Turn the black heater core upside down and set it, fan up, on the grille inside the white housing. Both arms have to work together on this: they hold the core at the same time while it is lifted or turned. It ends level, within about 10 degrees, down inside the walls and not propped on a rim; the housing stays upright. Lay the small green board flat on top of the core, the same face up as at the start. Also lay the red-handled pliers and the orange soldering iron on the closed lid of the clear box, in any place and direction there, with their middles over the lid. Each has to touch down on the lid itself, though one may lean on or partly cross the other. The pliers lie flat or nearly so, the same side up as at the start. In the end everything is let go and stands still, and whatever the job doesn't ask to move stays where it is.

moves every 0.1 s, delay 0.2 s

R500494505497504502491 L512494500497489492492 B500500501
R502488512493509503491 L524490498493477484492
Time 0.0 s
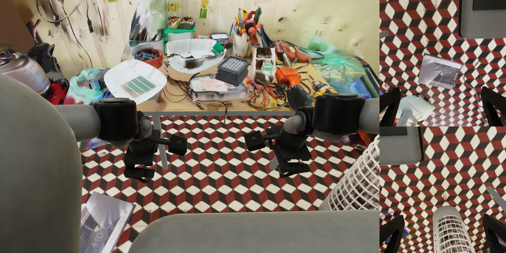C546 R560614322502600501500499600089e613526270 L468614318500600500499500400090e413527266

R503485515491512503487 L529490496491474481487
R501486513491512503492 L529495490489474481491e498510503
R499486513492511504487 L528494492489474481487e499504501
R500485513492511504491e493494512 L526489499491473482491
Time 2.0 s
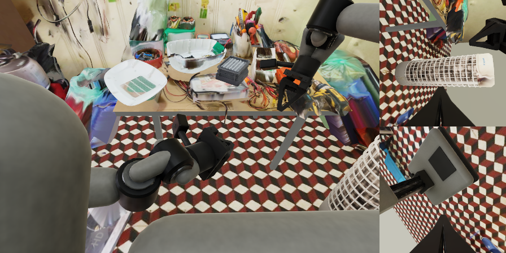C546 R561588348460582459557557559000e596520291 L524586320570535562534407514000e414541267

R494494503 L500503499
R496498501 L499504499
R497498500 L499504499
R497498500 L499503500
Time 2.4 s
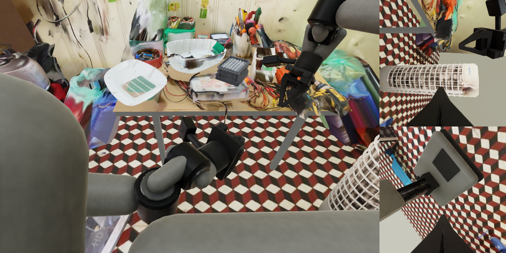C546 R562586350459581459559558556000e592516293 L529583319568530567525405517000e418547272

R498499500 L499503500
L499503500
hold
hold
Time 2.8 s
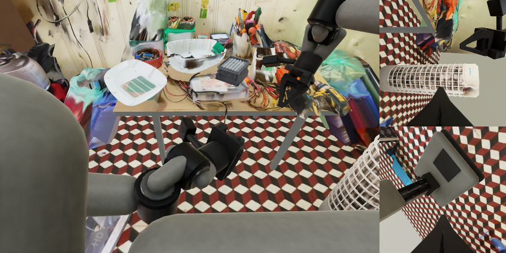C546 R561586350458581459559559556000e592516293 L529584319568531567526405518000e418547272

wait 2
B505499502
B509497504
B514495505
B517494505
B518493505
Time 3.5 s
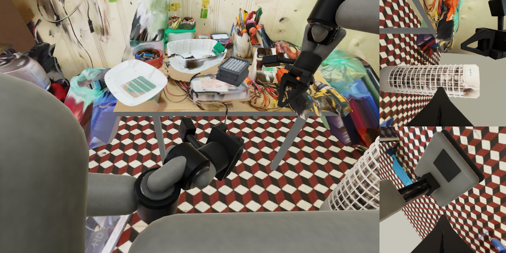C547 R564585351458581459558559556000e595516295 L532584321567531567526405518000e421547272

B518493505
B518493505
B518493505
B518493505
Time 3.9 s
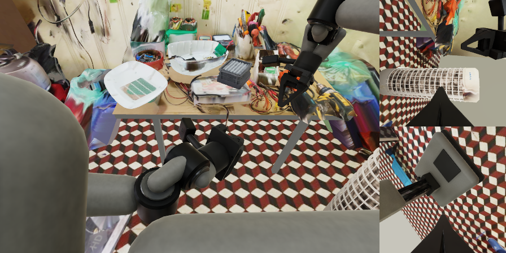C547 R560586353458581459558559556000e591517296 L528585322567531567526405518000e418548273

B518493505
B518493505
B518494505
B518494505
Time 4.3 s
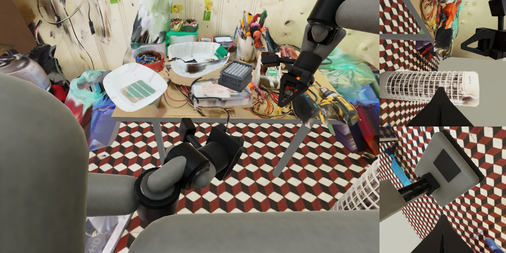C547 R563583353458581459559559555000e593513296 L530581323568531566526405518000e419544276

B518493505
B518493505
B518493505
B518493505
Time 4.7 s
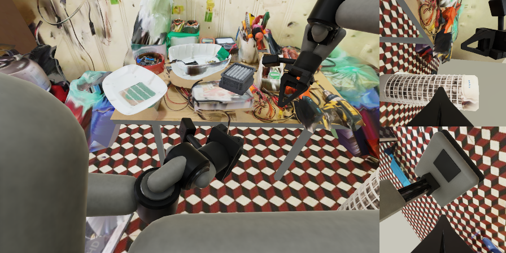C546 R563584351458581459559559556000e594515294 L531583321568531567526405518000e420546273

B518493505
B518493505
B518493505
B518493505
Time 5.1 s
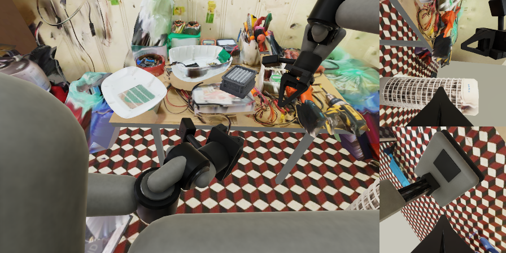C547 R563588350458581459559559556000e594519293 L530587319568531567526405518000e420550272

B518493505
B518493505
B518493505
B518494505
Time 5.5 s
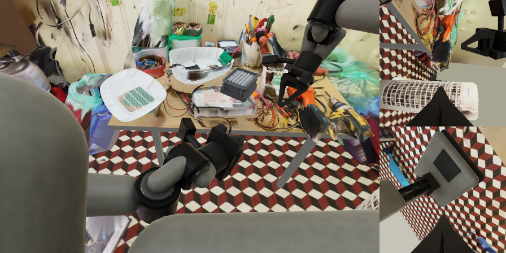C546 R561587351458581459559559556000e592518294 L528586321567531567526405518000e418548273

B518494505
B518493505
B517493505
B517493505
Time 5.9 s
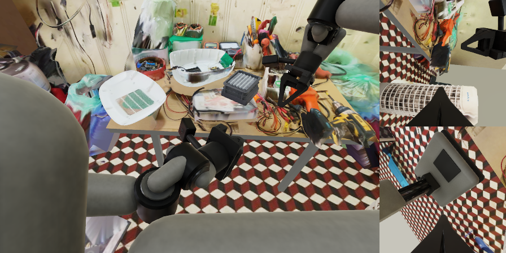C547 R564586350458581459559559556000e594517293 L531585320568531567526405518000e420548273

B518493505
B518493505
B518493505
B518493505
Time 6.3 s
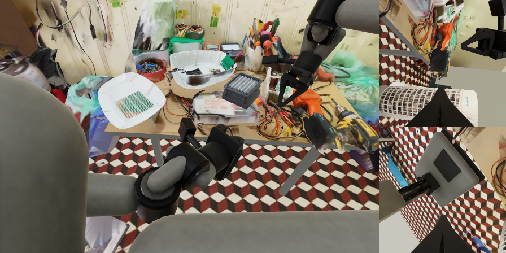C546 R563586350457581460559559555000e593517293 L530585320568531566526405518000e419548274

B518493505
B518493505
B518493505
B518493505
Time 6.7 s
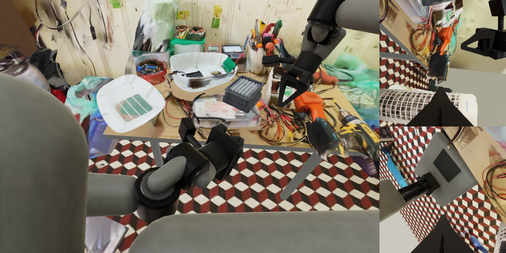C547 R562591347458581459558559557000e594521291 L530589316567531568526405519000e420552267

B518493505
B518493505
B518493505
B518493505
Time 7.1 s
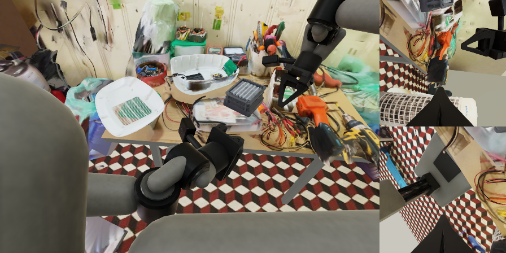C546 R566584353458581459559559556000e597515296 L534583323567531567526405518000e423546275

B518493505
B518493505
B518494505
B518494505
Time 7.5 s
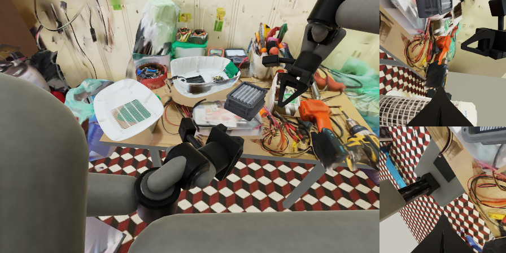C547 R564585351458581459559559556000e594516294 L531584321568531567526405518000e420547274

B518493505
B518493505
B518493505
B518493505
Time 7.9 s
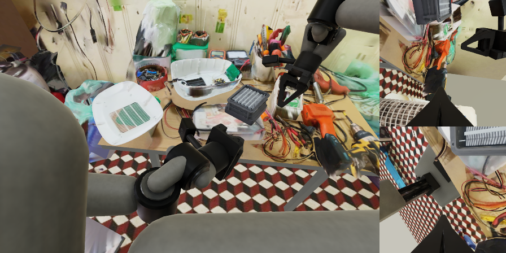C547 R561586350458581459559559556000e592517294 L529585320567531567526405518000e418548272

B517493505
B517493505
B517493505
B518493505
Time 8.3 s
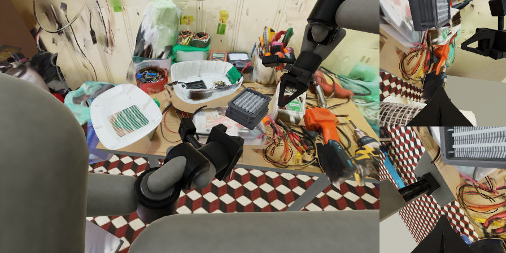C547 R560590351458581459559559556000e591520294 L528588320567531567526405518000e417551272

B518493505
B518493505
B518493505
B518493505
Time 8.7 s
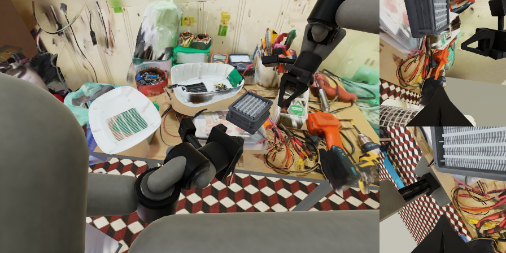C546 R561589357458581459558559556000e592520301 L529588327567531568526405518000e419551278

B518493505
B518493505
B518493505
B518493505
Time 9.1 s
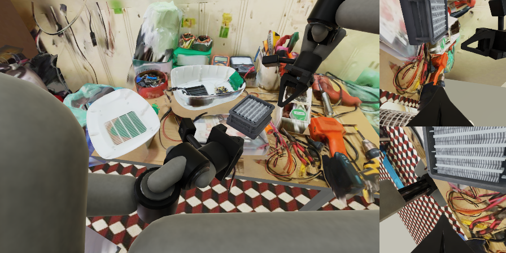C546 R562587352458581459559559556000e592517295 L529585321568531567526405518000e419548273

B518493505
B518493505
B518493505
B518493505
